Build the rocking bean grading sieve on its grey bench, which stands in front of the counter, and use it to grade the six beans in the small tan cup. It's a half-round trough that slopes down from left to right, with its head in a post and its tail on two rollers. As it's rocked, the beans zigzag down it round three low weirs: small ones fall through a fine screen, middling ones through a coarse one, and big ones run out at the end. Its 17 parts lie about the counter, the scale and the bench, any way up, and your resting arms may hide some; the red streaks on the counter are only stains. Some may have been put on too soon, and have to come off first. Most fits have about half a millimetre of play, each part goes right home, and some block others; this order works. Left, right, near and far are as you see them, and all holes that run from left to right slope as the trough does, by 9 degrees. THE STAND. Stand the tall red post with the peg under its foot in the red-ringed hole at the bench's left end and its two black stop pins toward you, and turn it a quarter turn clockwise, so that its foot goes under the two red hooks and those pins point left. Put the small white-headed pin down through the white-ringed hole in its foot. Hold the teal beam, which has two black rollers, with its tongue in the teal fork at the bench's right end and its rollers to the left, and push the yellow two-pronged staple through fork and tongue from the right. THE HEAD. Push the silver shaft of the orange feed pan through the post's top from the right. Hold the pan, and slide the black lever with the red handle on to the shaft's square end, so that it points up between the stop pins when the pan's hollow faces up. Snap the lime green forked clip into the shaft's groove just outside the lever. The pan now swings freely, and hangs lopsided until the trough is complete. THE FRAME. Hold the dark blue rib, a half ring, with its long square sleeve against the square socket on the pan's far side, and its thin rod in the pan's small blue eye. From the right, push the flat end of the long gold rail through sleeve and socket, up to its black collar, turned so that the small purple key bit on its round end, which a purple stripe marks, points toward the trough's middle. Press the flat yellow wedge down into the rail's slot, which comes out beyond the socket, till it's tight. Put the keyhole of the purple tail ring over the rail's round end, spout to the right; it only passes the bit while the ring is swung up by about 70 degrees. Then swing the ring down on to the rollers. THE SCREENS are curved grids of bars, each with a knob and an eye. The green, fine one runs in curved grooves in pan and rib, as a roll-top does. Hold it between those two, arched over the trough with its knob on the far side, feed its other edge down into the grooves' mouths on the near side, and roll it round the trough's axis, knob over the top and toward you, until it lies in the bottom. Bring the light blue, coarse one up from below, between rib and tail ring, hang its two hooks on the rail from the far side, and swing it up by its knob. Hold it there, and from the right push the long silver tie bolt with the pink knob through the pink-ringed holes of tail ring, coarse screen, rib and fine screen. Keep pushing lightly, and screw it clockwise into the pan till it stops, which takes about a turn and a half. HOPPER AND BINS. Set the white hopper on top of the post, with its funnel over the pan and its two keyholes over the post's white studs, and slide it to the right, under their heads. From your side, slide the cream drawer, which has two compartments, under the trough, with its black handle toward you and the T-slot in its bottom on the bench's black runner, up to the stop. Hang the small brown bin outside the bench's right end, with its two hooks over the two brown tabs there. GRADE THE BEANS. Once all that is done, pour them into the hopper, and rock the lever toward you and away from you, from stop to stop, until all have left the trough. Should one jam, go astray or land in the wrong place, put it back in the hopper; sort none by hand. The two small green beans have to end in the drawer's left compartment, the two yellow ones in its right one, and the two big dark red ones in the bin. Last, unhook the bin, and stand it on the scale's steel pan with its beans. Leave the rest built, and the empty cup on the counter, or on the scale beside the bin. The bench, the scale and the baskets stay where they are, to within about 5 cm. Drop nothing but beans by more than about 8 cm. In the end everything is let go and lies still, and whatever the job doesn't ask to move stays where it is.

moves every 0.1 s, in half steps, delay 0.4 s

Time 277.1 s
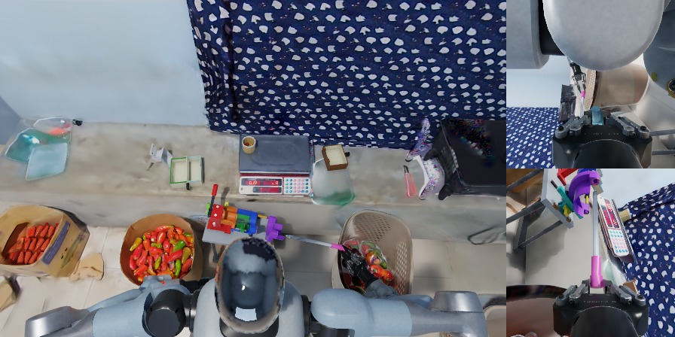C558 R599829362453530583518411543024e639719277 L481814324596518523484598491017e362733269

L496504501e500498497
hold
hold
hold
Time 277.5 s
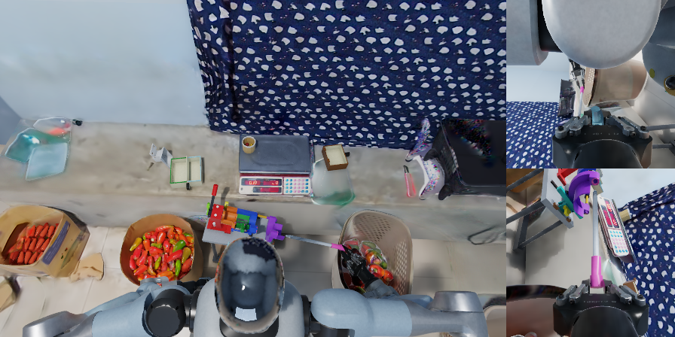C558 R599829362453530583518411543024e639719277 L479814324595518526484598490017e363732265

hold
L522512515501498501490
L545524532
L557524540
L535514530
L535516527
L546528534e523564511
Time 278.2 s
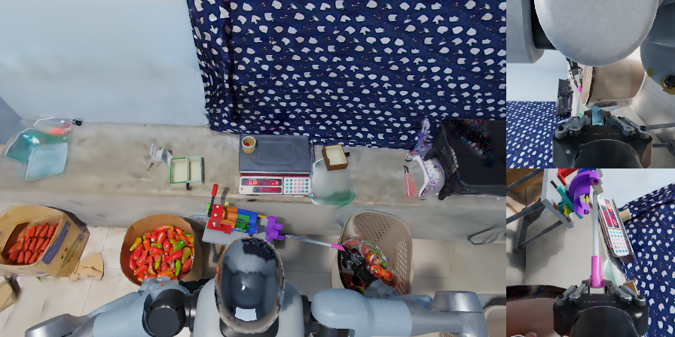C558 R599829362453530583518411543024e639719277 L483817327594520527483598489017e365738263

L556528541499498501490e527570518
L535518527
L535514527
L543524536
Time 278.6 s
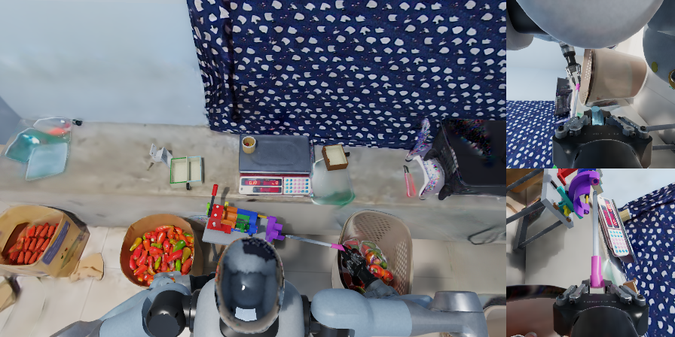C558 R599829362453530583518411543024e639719277 L490821332594519527483598490017e370751260

L553524547e531562534
L532516530e511530536
L520510531
L519512539
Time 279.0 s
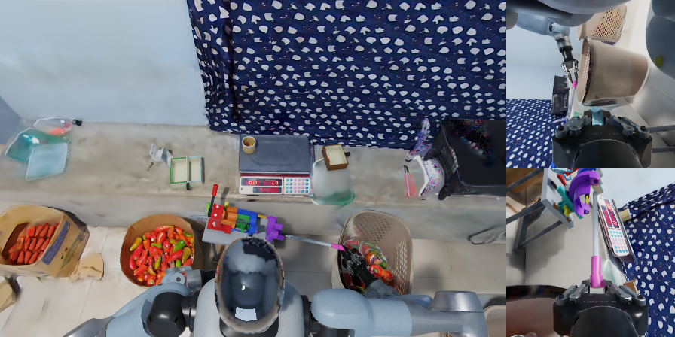C558 R599829362453530583518411543024e639719277 L499826338594520527482598489017e375762263

L517504552
L513502553e505518547
L509502551e500510551
L508504541
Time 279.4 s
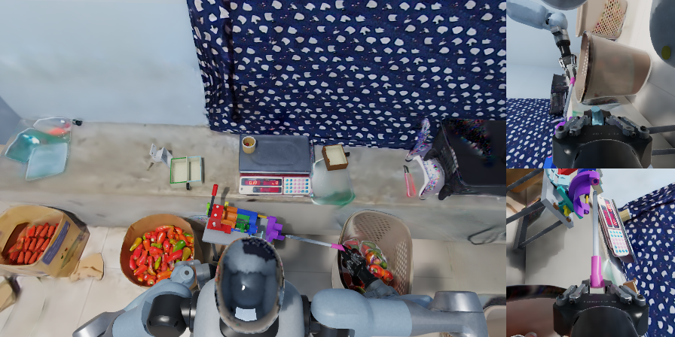C558 R599829362453530583518411543024e639719277 L506829345594520527482598489017e379770268

L505502533
L505500517
L503500516e491492529
L503502516e490490536
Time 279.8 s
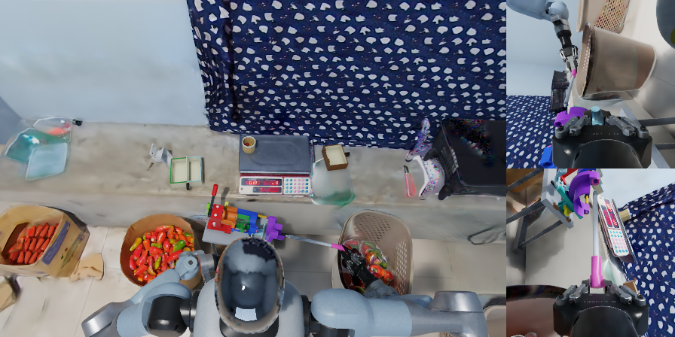C558 R599829362453530583518411543024e639719277 L508829355594520527482598489017e381775276

L502502517
L502502514
L503500516
L503500516e497496524
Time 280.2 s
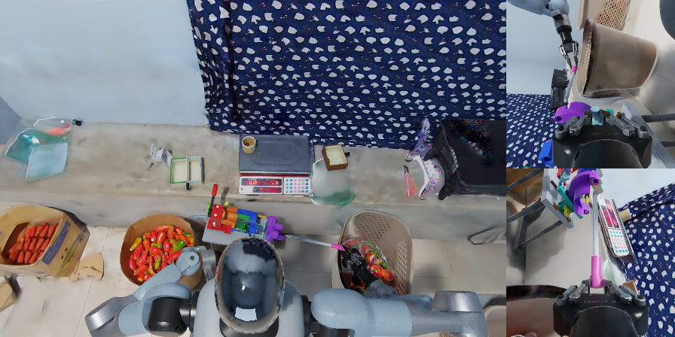C558 R599829362453530583518411543024e639719277 L510829360594520528483598489017e382776280

L502500514e494492527
L498502507
hold
hold
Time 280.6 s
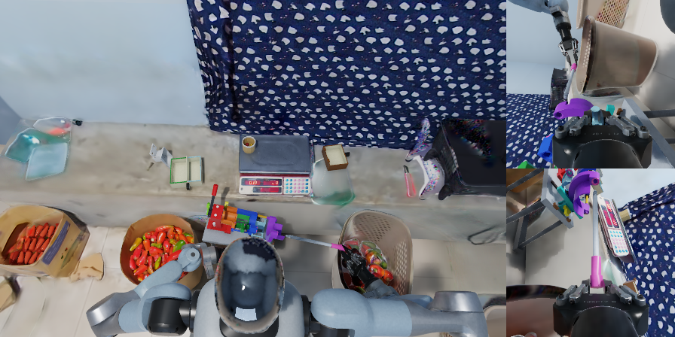C558 R599829362453530583518411543024e639719277 L510829363594520527482598489017e382776283

hold
hold
hold
hold
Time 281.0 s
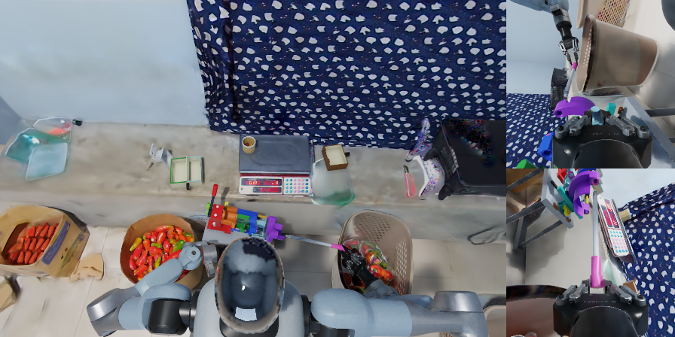C558 R599829362453530583518411543024e639719277 L511829364594520527482598489017e382775286

L506498500
L513496502499500501490
L511496501
L510488502e495492518
L508486503e492488521
L506488500
L506488497
L504488499
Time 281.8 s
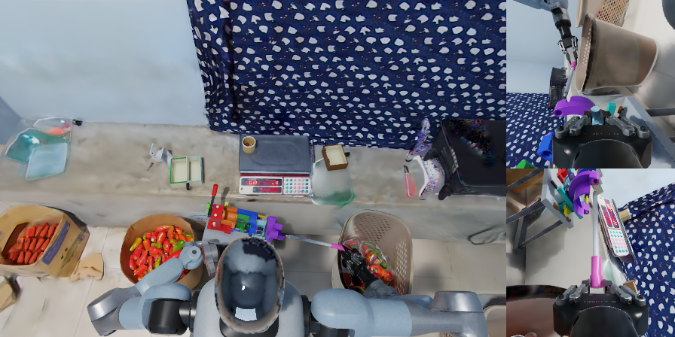C558 R599829362453530583518411543024e639719277 L512829365594521528482598488017e382775287

L503488500
L503486500
L504484499e491488511
L504486499e491488514
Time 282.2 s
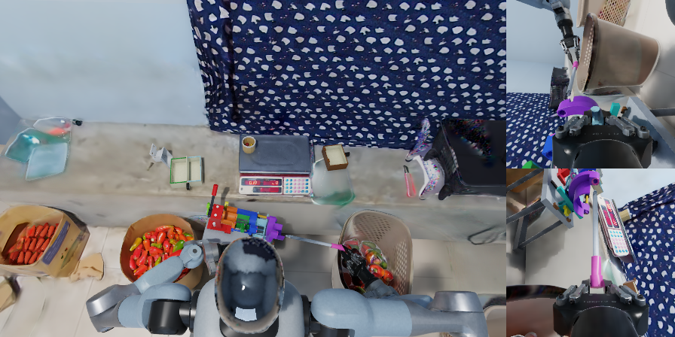C558 R599829362453530583518411543024e639719277 L513827365594521527482598488017e380774289

L502488493
L502486490
L502490493
L502494490
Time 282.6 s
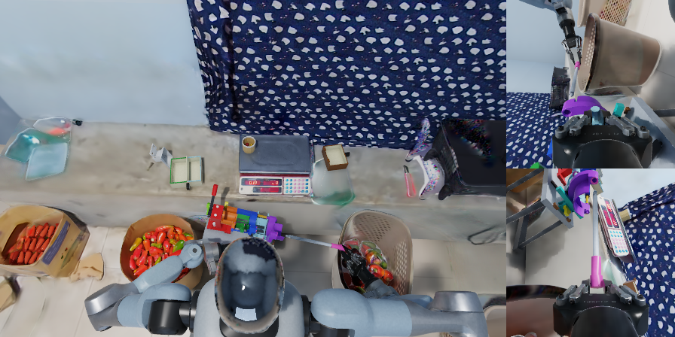C558 R599829362453530583518411543024e639719277 L513825365594521527481598488017e379773290

L501494486
L499496487
L502498493
hold
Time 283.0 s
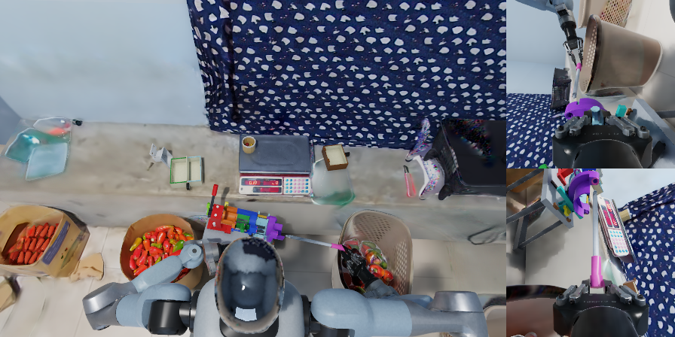C558 R599829362453530583518411543024e639719277 L513823364594521527482598489017e378771291

hold
hold
hold
hold
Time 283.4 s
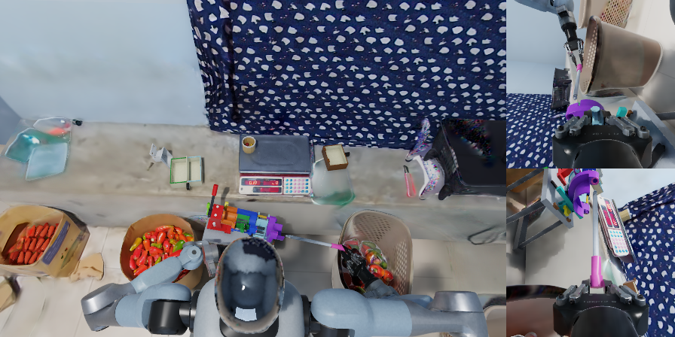C558 R599829362453530583518411543024e639719277 L513823362594521527482598489017e378770290

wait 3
L501484504486498502490
L505470509474496504490
L508458515474496504490
L509456516474496504490
L509456519474496504490
L509458522474496504490
L509460525474494504490
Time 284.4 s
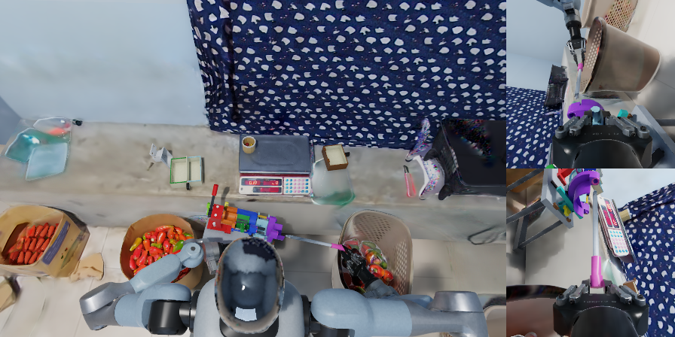C558 R599829362453530583518411543024e639719277 L514820363593527526480595475016e377769291

L509462525476494506490
L506474516487498504490
L502486509
L501496504
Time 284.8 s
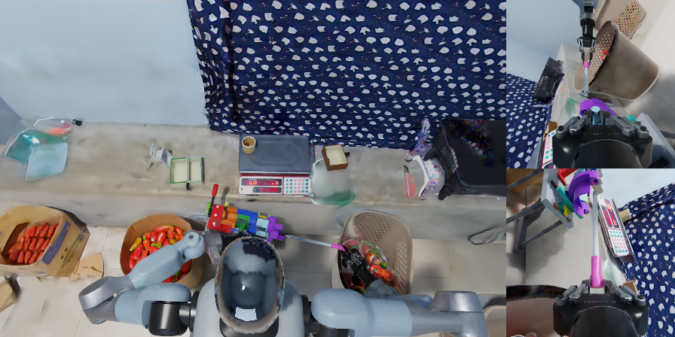C558 R599829362453530583518411543024e639719277 L515813366591535523478586455016e377768295

L500498503
L500498503
hold
hold
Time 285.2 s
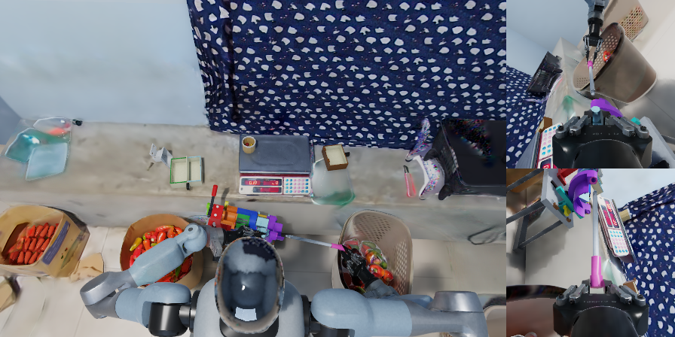C558 R599829362453530583518411543024e639719277 L516810369590539521477582447016e377768299

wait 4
R487500498
R476502497
R473502494
R476502494
R486502496
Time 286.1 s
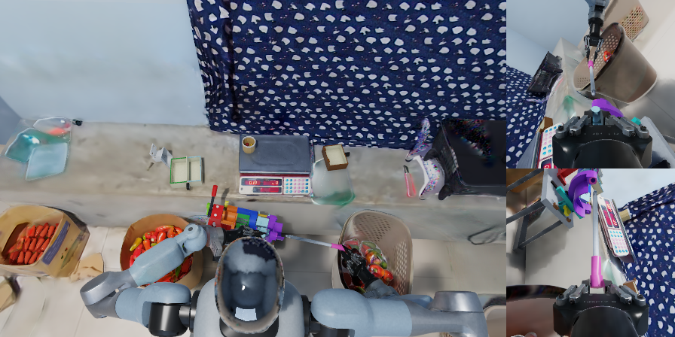C558 R599829362453530583518411543024e639719277 L516810369590539521477582447016e377768299

R487502498
R486502499
R482500500
R482500500
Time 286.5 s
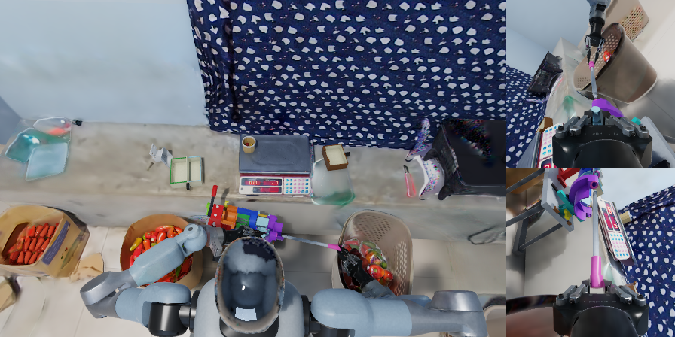C558 R595829362453530583518411542024e639719277 L516810369590539521477582447016e377768299

R487500501
R494500500
hold
hold
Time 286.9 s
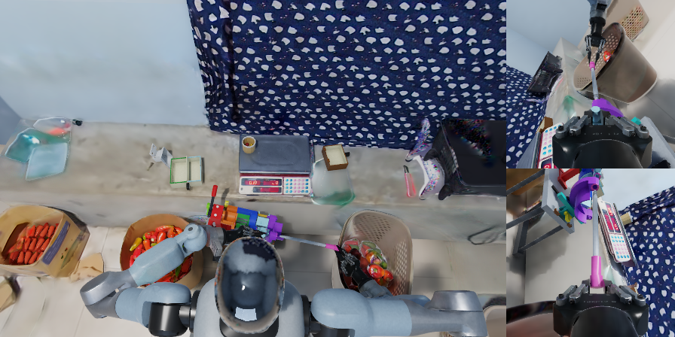C558 R592829362453530583518411543024e639719278 L516810369590539521477582447016e377768299

hold
L499502499501500499490
L500506497504500499490
L497510494506500500490
L496510493
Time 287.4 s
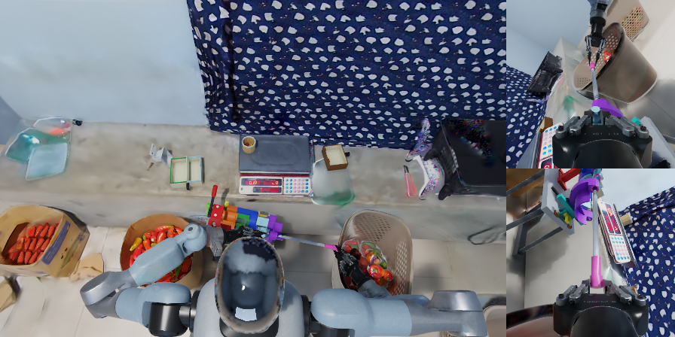C558 R591829362453530583518411543024e639719278 L516810369590539521477582447016e377768299

L497508494
L499506496
L500506497
L500506497
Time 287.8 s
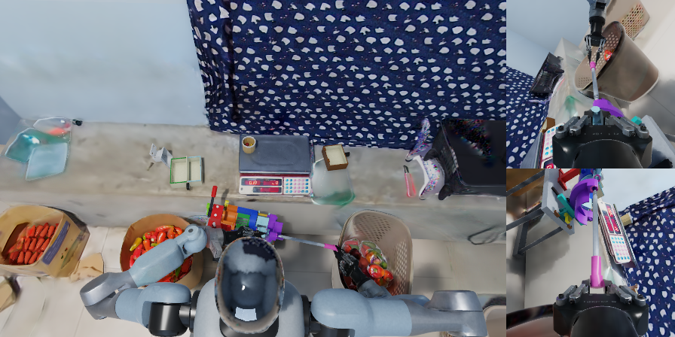C558 R591829362453530583518411543024e639719278 L516810369590537523478584450016e377768298

L500504497
L499504499
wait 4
R493502501497502500490
R489502502
R487498504
R488498505
R486498505
